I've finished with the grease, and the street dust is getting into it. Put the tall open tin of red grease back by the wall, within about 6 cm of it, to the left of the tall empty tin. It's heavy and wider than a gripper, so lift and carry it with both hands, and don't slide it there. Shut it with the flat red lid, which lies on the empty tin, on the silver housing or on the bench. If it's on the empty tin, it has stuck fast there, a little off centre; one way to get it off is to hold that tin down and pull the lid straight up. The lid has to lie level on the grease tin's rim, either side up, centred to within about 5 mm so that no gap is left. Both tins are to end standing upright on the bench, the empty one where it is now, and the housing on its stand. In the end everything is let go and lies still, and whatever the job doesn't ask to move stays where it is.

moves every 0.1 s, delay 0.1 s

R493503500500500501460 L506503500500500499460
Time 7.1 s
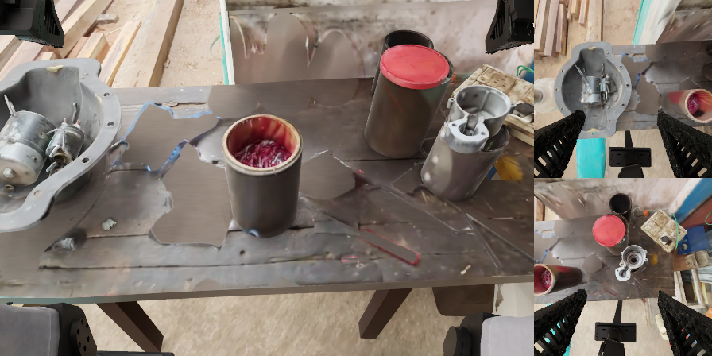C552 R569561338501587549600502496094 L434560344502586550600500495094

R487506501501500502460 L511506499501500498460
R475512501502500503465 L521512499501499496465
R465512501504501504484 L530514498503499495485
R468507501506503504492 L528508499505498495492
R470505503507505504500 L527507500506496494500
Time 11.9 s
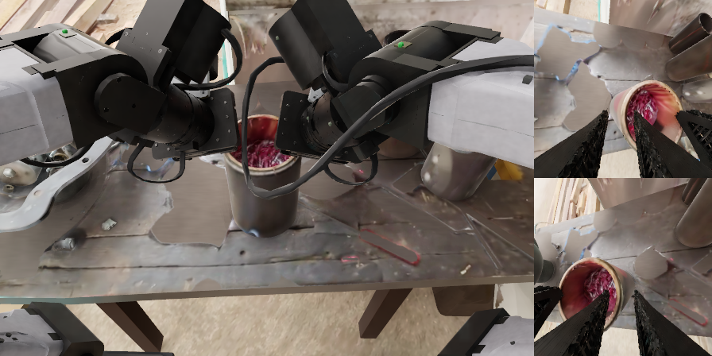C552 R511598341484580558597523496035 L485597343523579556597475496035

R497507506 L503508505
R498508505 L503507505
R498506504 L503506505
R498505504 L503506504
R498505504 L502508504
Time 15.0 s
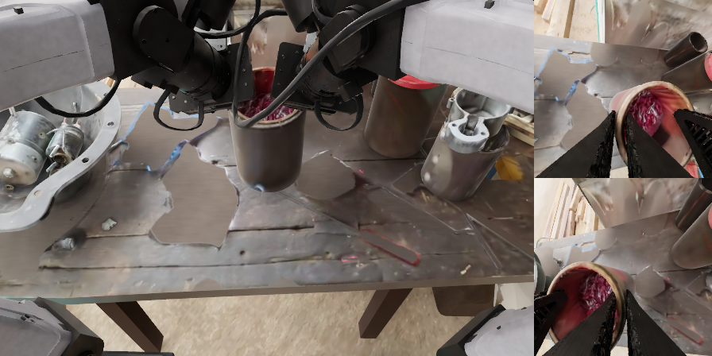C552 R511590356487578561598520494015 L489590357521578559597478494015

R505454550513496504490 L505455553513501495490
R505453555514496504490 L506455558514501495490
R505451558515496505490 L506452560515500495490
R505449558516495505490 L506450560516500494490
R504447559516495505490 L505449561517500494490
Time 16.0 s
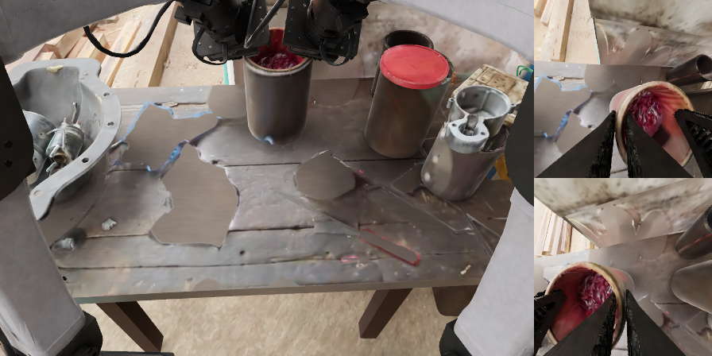C552 R516592384488580559598519494014 L493591385520579558598479495015

R506451559516496506490 L506453561515501493490
R506454553515496506490 L506456555514501493490
R505454544514496506490 L505456546513501493490
R503453538514495506490 L503455540513500493490
R502452534514495506490 L502454536513500493490
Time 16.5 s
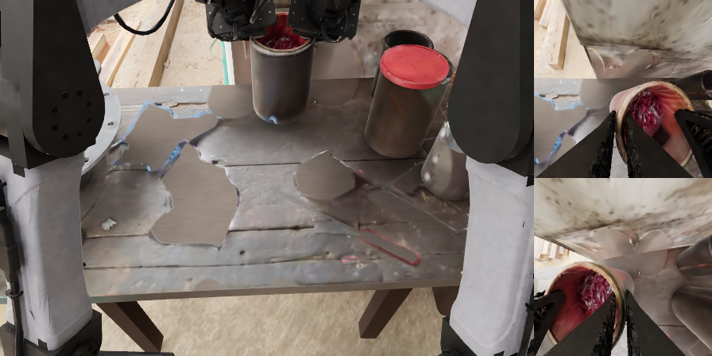C552 R518594399489580559598519493014 L496594401520579558598480495015

R501451531514495506490 L501453533513500492490
R500450528514496506490 L501452529514500492490
R500449526515496506490 L500451528514500492490
R501449525515496506490 L501451527514500492490
R502449526515496507490 L501451528514501492490
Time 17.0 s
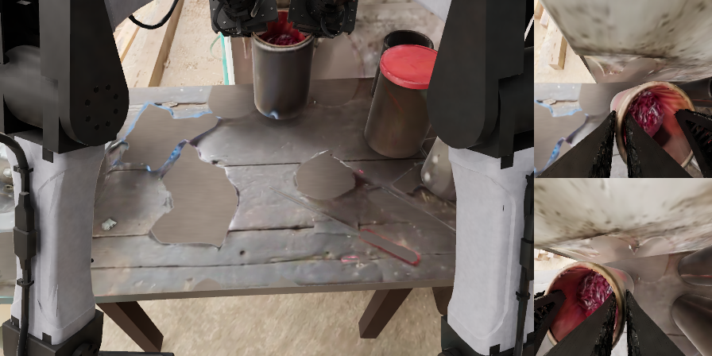C552 R518596404489581558598518494014 L496595406518580556598481495014

R501449526515496507490 L501451529514500491490
R501449526515496507490 L500451528514500491490
R500448523515496507490 L500450525515500491490
R500447520515496507490 L500449522515500491490
R500446519515496507490 L500448521515500491490
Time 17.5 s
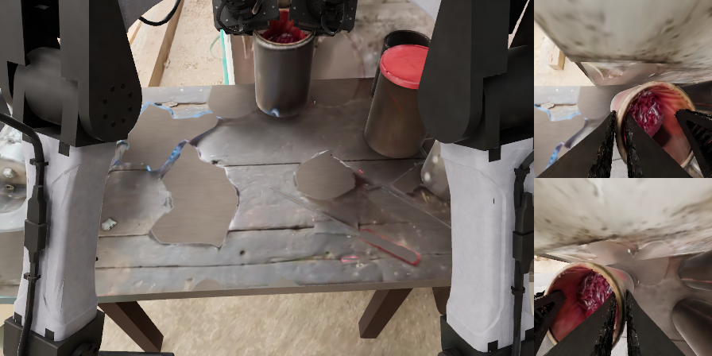C552 R519597407489581557598518494014 L497597408518581556598481495014

R500446518515496507490 L500448521515500491490
R500446518515496507490 L500448521515500491490
R500446518515496507490 L500448521515501491490
R500449518515496507490 L500450520514501492490
R500456515513497507490 L500458517513501492490
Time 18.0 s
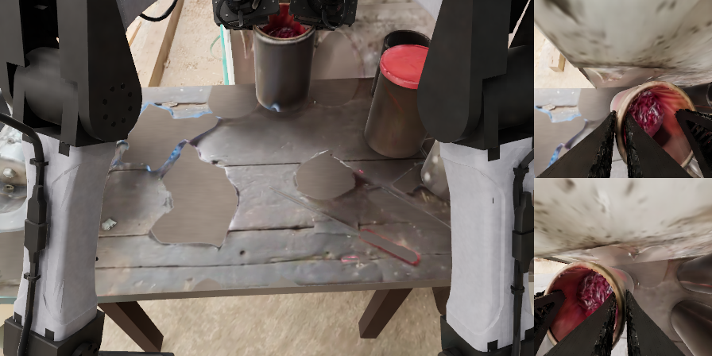C552 R519594408489580559598518495014 L497593410518579558598481495014

R499463512511497507490 L500465515511501493490
R499465511510497507490 L500467514510501493490
R499465511510497507490 L500467514510501493490
R499470510509497507490 L500471513509501493490
R499474509508497507490 L500475512508501493490
R499481507507497507490 L500483511507501493490
R499488506505497507490 L500490509505501493490
R499492505504497507490 L500493508504501493490
R499492504504497507490 L499494508504501493490
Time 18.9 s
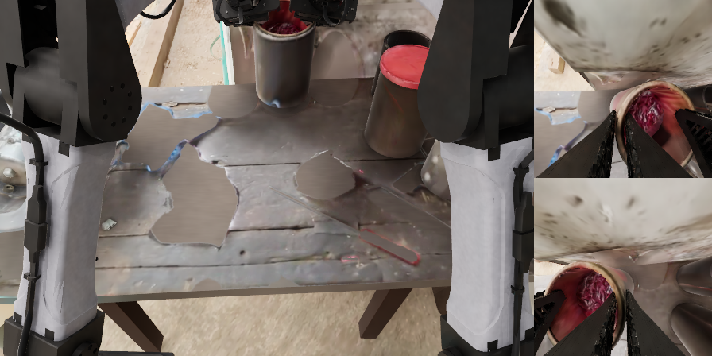C552 R519594409489579560598518495014 L497593410519579559598480495014

R498492505504497507490 L499494508504500493490
R498493505504497507490 L499495508504500493490
R498493505504497508490 L498494508504500493490
R497493505504497508490 L498494508504500494490
R497492505504497508490 L498493508505500494490
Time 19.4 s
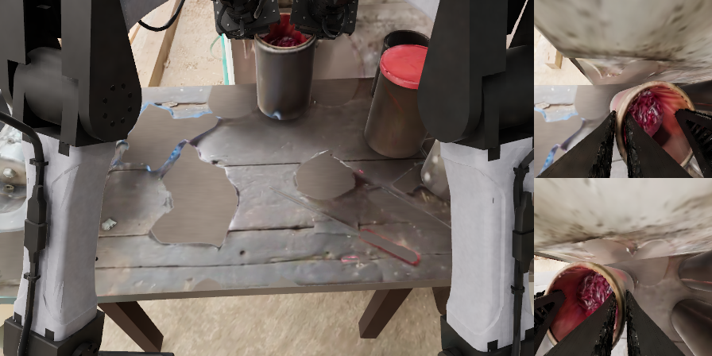C552 R519600407489582556598517494014 L497599408519581555598480495014

R497490506505497508490 L498491509505500494490
R498488506505497508490 L498490509505500494490
R497488506505497508490 L497489509505500494490
R497491505504497508490 L497492508504500494490
R497493504504497508490 L497494507504500494490
R497493504504497508490 L497494507504500494490
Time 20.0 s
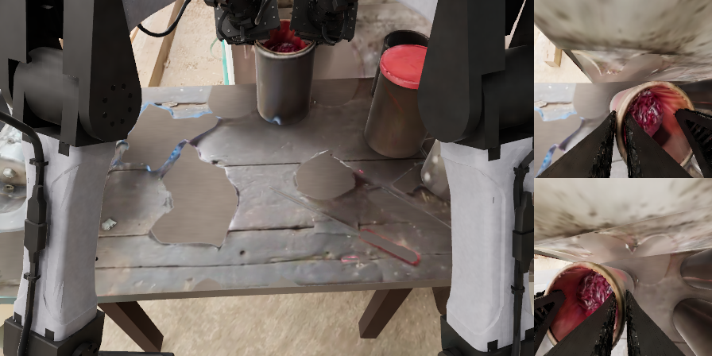C552 R519602407489582555598517494014 L497601408520582554598479496014

R497492504504497508490 L497494508504500494490
R497493505503497508490 L497495508503499494490
R497493505503497508490 L497494508503499494490
R497493505503497508490 L497495508503499494490
R497493505503497508490 L497495508503499494490
R497493505503497508490 L497495508503499494490
R497493505503497508490 L497495508503499494490
R497493505503497508519 L497494508503499494519
R497492505503497508519 L497494508503499494519
